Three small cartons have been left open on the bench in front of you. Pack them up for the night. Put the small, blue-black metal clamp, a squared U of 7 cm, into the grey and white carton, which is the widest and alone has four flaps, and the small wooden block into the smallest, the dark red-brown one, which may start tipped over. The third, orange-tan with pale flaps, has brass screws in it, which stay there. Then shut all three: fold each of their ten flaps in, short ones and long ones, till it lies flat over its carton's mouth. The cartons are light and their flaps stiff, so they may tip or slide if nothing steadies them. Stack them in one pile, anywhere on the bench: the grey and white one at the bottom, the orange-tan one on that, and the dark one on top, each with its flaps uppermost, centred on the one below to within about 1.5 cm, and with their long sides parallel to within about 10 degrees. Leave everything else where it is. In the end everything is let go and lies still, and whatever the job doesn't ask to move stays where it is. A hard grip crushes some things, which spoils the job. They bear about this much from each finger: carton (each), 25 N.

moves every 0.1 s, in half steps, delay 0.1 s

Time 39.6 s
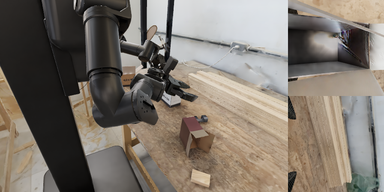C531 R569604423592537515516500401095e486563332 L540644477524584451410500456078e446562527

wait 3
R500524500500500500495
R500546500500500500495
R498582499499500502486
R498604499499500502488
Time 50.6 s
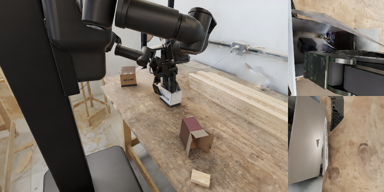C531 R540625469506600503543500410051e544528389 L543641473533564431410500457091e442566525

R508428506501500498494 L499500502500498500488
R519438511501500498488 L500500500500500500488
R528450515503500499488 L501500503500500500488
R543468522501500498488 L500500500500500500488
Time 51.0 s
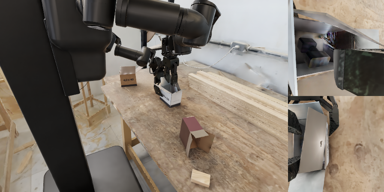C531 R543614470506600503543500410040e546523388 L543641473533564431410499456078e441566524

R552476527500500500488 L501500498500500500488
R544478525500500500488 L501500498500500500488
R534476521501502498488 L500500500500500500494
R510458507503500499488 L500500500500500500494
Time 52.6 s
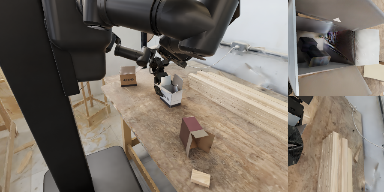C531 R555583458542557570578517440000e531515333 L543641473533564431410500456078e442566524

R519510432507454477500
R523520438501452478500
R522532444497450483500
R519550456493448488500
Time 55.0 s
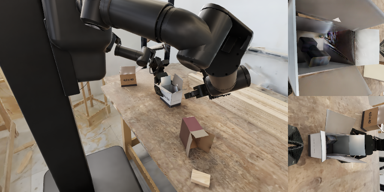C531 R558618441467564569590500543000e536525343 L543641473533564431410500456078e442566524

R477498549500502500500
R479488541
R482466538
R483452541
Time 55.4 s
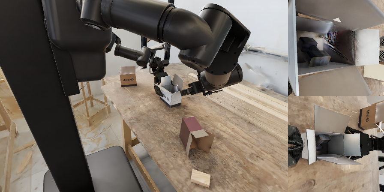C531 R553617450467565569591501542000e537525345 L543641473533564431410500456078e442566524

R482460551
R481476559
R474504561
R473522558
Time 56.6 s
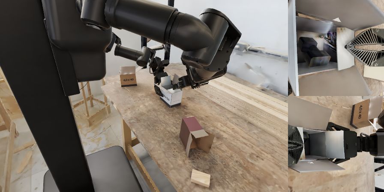C531 R546619467468564570591500542000e541528354 L543641473533564431410500456078e442566524

R501504498
R501504498
R501504498
R501504498
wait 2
R508482484
R515462469
R534442441505502498509
R549432424509506495509
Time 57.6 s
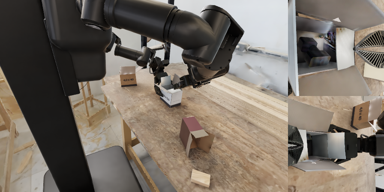C531 R548614461467563570590500543001e539525349 L543641473533564431410499456078e442566524

R557452425515512492531
R554468442520514490527
R544498454507508499540
R538512462492500507532
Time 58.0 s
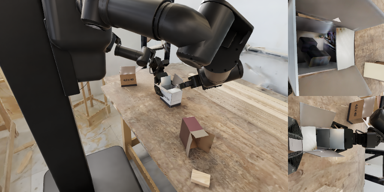C531 R558608448474558577593493536034e536522341 L543641473533564431410499456078e442566524

R528518487475488515540
R524526500463480522532
R506544529476482518537
R488572543492486512526
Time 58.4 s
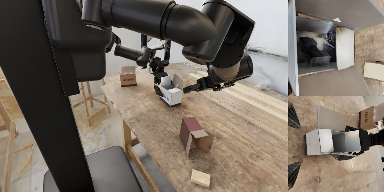C531 R562615447460568562589512545078e539526350 L543641473533564431410499456078e442566524

R457594539514498504517
R446596539531508495507
R444586525530510497500e457592502
R449576524525510499500e458586513
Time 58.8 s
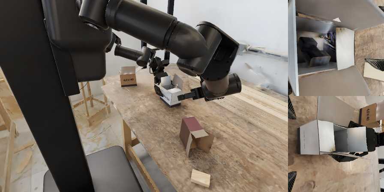C531 R555632454462558572589503545095e538538359 L543641473533564431410499456078e442566524

R459548540515506501500
R463536546
R474512554
R479506550
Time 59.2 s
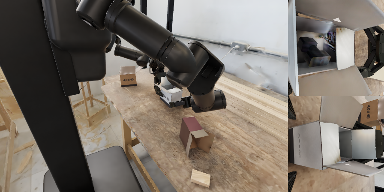C531 R548640463464553577591501542095e534547363 L543641473533564431410499456078e442566524

R480502542
R481502540
R489500524501500498494 L500500500500500500517
R495498511501500498494 L500500500500500500517
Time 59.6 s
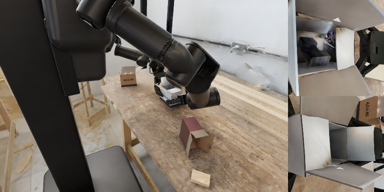C531 R545641470464553577591500542094e533549367 L543641473533564431410499456079e442566524

R499496502500500500488 L500500500500500500514
R504496500500500500488 L500500500500500500507
R504494500502500501488
R504496500502500501488
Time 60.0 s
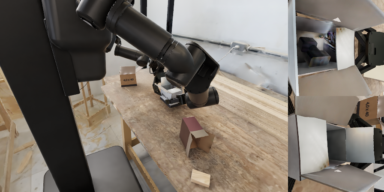C531 R545640470464553577591500542081e533549367 L543641473533564431410499456094e442566524

R502498501500500500488
R499500502500500500488
R499500502500500500494
R500500500500500500494
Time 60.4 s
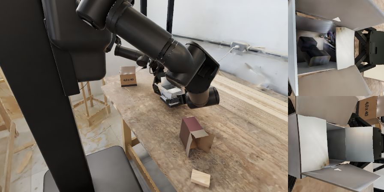C531 R545640470464553577591500542078e533549367 L543641473533564431410499456094e441566524

R500500500500500500494
R500500500500500500504
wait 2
L491492520
L480486542
L473476567500500500494
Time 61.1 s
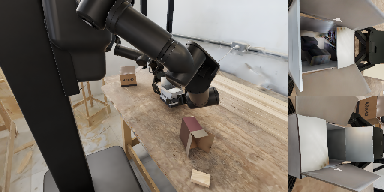C531 R545640470464553577591500542078e533549367 L541639477533564431410499457094e439565527

L468468573500500500494
L476462560501498498488
L485462537501500498488
L487462523500500500488
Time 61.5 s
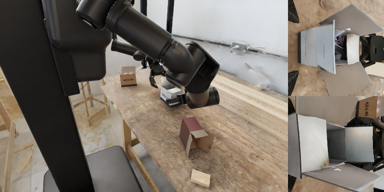C531 R545640470464553577591500542078e533549367 L536632488533564431410500457084e433561533

L489462524500500500488
L489458524500500500488
L490458526500500500488
L489454528500500500488
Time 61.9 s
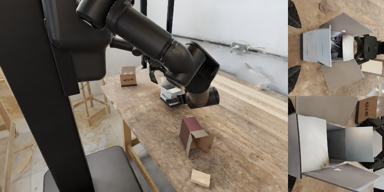C531 R545640470464553577591500542078e533549367 L533624492533564430410499457069e430557537

L491454529500500500488e481488513
L491452529501500498488e481488511
L490454526501500498488
L497470507500500500488
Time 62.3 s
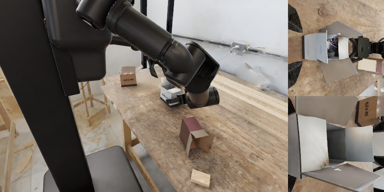C531 R545640470464553577591500542078e533549367 L531615498533564430410500457055e427555539

L509486486500500500488
L519496460500500500488
L524500445500500500488
L525492437500502500488
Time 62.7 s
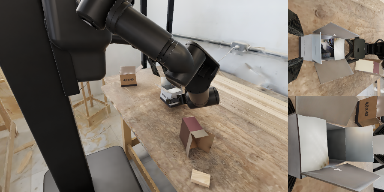C531 R545640470464553577591500542078e533549367 L534613492533564431410499456040e429555539

L526484439500502500488
L528494440501502498488
L526510441501500498488
L519526449498500499488
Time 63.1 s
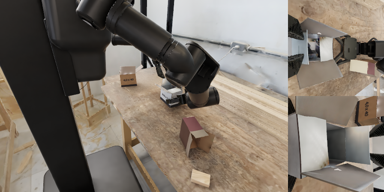C531 R545640470464553577591500542078e533549367 L540613481533565431410500456026e434558536

L515534459497502501488
L509536476499500502488
L506530483500500500490e508518479
L502524490500500500492e502516481
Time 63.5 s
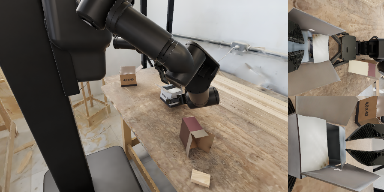C531 R545640470464553577591500542078e533549367 L542619475533564431410500457011e437561532

L500522491499500502493
L501514498499500502495
L500506500500500500495
L492490512
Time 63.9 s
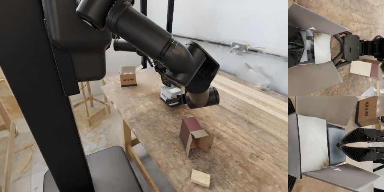C531 R545640470464553577591500542078e533549367 L543621474533564430410500457000e437562530

L484476525
L469474547
L458478560500498500504
L452492546
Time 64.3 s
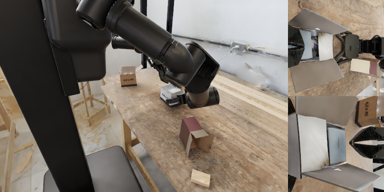C531 R545640470464553577591500542078e533549367 L537617482533564430410500457000e431560534

L451500523
L436514490
L424524473
L430538465
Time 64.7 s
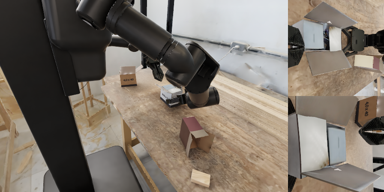C531 R545640470464553577591500542078e533549367 L525618483534564431410501456000e422558537

L447548468
L474542466e486524478
L495534460e502530472
L513510458
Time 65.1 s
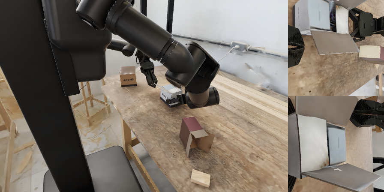C531 R545640470464553577591500542078e533549367 L520626476533564431410500457000e417559535

L516498461
L508468473
L499448484
L511434501
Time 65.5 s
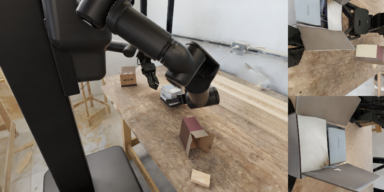C531 R545640470464553577591500542078e533549367 L521622471533564431410499456000e419561533

L524432509
L545444521
L558458527
L565482526
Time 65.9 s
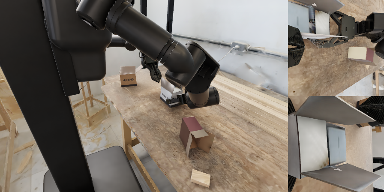C531 R545640470464553577591500542078e533549367 L528611474533564430410499457000e424560535

L569498524
L558520514
L551530509e546518473
L534536503e534518474
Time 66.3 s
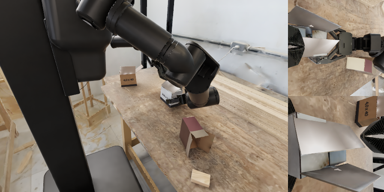C531 R545640470464553577591500542078e533549367 L539614477533564431410500457000e433561532

L524532500
L514528502
L508524502
L502514501
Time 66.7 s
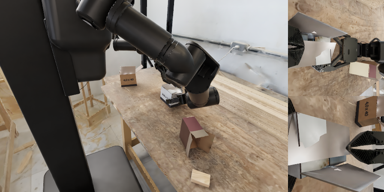C531 R545640470464553577591500542078e533549367 L543619478533564431410500457000e437564529

L500506500
hold
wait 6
L494490513
L491478524
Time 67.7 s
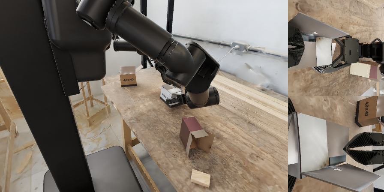C531 R545640470464553577591500542078e533549367 L543619478533564430410500457000e436563530

L489478550
L489482566
L504496566
L521502554
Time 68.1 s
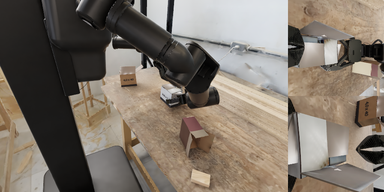C531 R545640470464553577591500542078e533549367 L541617488533564431410499457000e437561532

L548510543
L567516541
L566506524
L558494514
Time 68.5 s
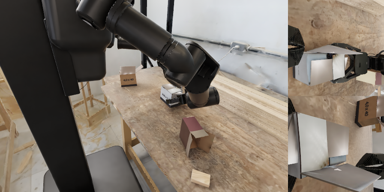C531 R545640470464553577591500542078e533549367 L551620496533564431410499457000e445560530

L544490486
L532490464
L513482462
L501470470
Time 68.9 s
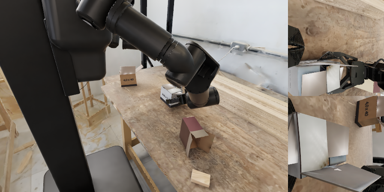C531 R545640470464553577591500542078e533549367 L557619491533564431410499457000e450560528

L480458477
L464452478
L456462472e449514509
L451478464e449518500
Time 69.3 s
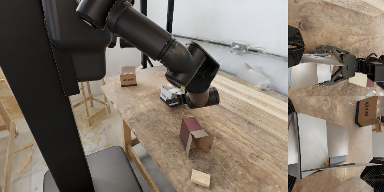C531 R545640470464553577591500542078e533549367 L551611486533565431410500456000e445561529

L454498452
L463512447
L475522446
L480528449
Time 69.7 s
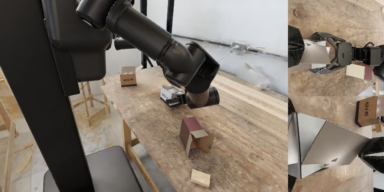C531 R545640470464553577591500542078e533549367 L544613477534564431410500456000e438564528

L487526461
L491524472
L496520485
L494518493
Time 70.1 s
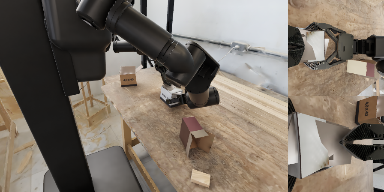C531 R545640470464553577591500542078e533549367 L542619471533564431410500457000e437566526

L496510498
L496506498
L496506500
L497506501
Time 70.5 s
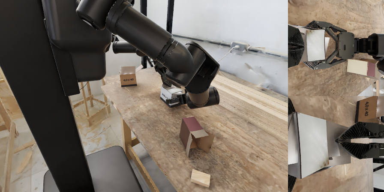C531 R545640470464553577591500542078e533549367 L542619470534564430410500457000e436566526

L497506501
L496506500
L496506500
L497506501
L497506501
L496506500
L496506500
L496506500
L497506501
R500500500500500500517 L491486515
R500500500500500500517 L484466530
R500500500500500500514 L469444561500498500514
R500500500500500500507 L461434579498498495506
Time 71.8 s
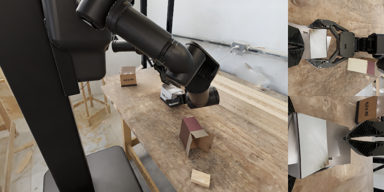C531 R545640470464553577591500542093e534549367 L539614475532564430410499457001e430564529

R510492478 L438450594494490488511
R521486457 L417466596490486484507
R535474426498504499500 L399484596487482485519
R540464411496506498500 L397486597487480485515e361456503
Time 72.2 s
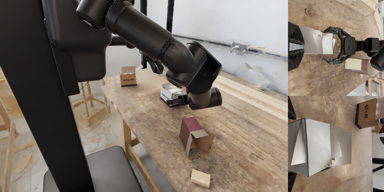C531 R547637463464553577591500542095e534545360 L525605494545554429414505449014e411557535

R536446395490518498494 L391488595485480489524e372452490
R528430389485530495494 L388486591483478490518
R520410397487524494488 L383488584478472494529
R519400407490516493488 L376488574472470498522
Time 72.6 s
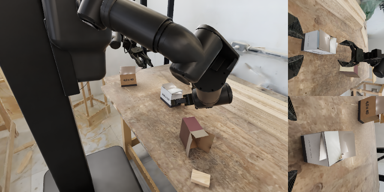C531 R552625443476560576596502529089e532531341 L504600511561540431424506436041e387547532

R526394446498498490488 L372488550465466508535
R527390475505480489488 L374488533459462516526
R532382513510464487488 L374506518466458520531e397466396
R532380531513456486488 L376526514477450520520e403464377
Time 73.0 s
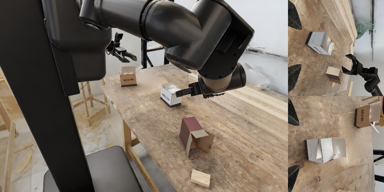C531 R554605436469560574591497541074e529520331 L480599520575529441444482419076e367539518

R534410536503476493488 L385552514493444519517
R530442530491500500488 L389572519508444521510
R514470518487512505488e499490497 L398584518517446519505
R507484512489516504488e494494490 L407588518525448518500e478494368
